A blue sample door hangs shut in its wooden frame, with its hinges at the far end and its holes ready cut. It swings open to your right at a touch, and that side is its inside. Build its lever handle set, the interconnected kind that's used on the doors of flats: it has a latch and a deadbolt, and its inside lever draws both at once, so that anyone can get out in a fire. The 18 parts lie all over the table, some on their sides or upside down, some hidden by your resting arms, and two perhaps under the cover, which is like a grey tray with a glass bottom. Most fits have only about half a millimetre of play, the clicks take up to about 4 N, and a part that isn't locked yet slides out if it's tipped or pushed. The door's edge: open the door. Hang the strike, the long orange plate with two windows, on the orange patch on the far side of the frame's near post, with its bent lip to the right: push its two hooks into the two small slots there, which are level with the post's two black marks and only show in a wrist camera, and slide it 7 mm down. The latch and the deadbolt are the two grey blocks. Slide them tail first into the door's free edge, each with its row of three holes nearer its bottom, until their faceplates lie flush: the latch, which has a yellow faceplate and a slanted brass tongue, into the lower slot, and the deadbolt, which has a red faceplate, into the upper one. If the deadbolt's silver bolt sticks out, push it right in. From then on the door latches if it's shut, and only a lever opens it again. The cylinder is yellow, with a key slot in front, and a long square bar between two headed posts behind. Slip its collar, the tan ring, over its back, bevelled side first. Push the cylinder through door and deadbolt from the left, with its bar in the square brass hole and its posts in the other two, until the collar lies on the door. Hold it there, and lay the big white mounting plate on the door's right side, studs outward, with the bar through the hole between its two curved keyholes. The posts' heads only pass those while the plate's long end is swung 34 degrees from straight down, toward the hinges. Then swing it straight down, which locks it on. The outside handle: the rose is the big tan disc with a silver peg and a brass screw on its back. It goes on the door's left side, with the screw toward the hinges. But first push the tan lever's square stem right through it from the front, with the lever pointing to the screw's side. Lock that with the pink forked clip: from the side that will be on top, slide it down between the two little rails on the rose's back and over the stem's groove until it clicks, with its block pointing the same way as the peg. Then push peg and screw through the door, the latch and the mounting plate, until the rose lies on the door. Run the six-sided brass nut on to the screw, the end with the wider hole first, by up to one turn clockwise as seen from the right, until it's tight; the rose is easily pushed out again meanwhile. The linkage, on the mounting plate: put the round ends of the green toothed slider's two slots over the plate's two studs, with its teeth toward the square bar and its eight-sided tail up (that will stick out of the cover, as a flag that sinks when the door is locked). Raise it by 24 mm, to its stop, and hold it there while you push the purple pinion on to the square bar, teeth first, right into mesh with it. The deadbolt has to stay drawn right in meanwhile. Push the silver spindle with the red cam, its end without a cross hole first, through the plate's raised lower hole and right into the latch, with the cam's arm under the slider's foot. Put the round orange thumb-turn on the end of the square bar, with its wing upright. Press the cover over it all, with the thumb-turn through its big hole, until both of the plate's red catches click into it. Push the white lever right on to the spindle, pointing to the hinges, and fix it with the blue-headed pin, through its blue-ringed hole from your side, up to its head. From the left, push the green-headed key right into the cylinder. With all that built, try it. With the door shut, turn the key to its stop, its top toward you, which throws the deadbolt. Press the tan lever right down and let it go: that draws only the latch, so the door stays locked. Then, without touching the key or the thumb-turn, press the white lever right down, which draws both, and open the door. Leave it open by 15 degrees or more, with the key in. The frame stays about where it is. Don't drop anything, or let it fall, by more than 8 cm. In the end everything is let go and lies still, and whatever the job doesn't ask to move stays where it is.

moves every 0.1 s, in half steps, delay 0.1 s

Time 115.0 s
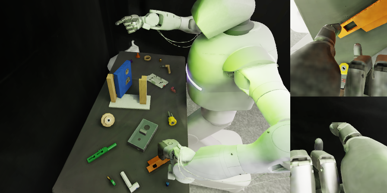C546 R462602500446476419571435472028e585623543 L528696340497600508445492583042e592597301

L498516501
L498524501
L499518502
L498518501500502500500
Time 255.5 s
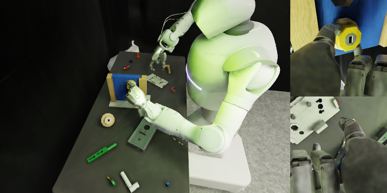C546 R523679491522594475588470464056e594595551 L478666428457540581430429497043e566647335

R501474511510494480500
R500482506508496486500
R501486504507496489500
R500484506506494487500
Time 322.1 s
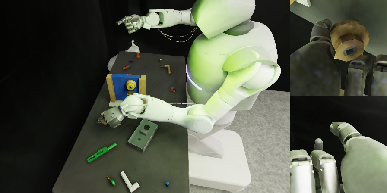C546 R463601500446477419570435472028e586611548 L446693393469588535430503429075e562657366

L499484502
L499496502
hold
hold
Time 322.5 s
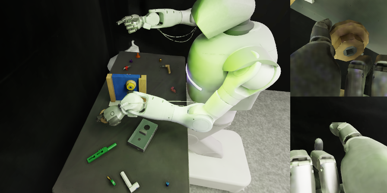C546 R463601500446477419570435472028e586611548 L446690393469588535430503429075e563657368

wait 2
L501488502
L505476503501502502490
L505472505
L503484505501502502490
L504484507503504505490
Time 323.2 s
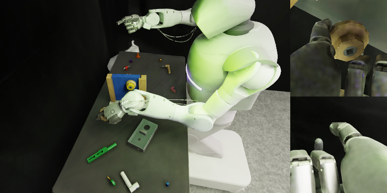C546 R463601500446477419570435472028e586611548 L447686393468588536429503430075e564658369

L508478508503504505490
L510474511503506505490
L510476511503506505490e507502481
L508476510502506507490e508502479
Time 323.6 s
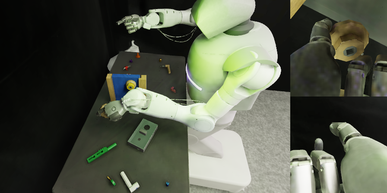C546 R463601500446477419570435472028e586611548 L448681396466586539426501432075e565658369

L506478508502504507490
L508480510503506505490
L510478511503506503490
L511476511503506505490
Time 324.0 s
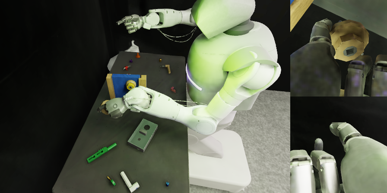C546 R463601500446477419570435472028e586611548 L450676398464583542424499435075e567659366

L511476513505506505490
L509478513505506505490
L510478511503506505490
L511478511503506505490
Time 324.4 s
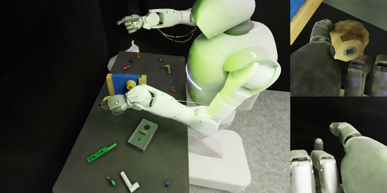C546 R463601500446477419570435472028e586611548 L452671400463581546421498439075e569660366

L508484508
L508486510502506501490
L511482513504508501490
L513480514503508503490
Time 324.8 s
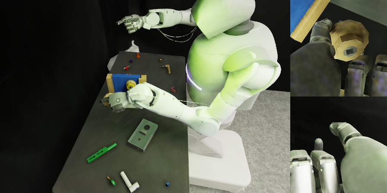C546 R463601500446477419570435472028e586611548 L454667402463579549419497442075e570660365

L514480516503506503490
L514480516503506503490e510504511
L514480516503508503490
L512480516503508503490
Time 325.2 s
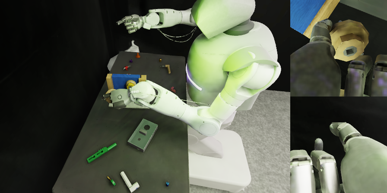C546 R463601500446477419570435472028e586611548 L456663405463577552416497445075e571661366

L508486510504506501490
L510488511504506501490
L515484514503506503490
L516482517504508501490
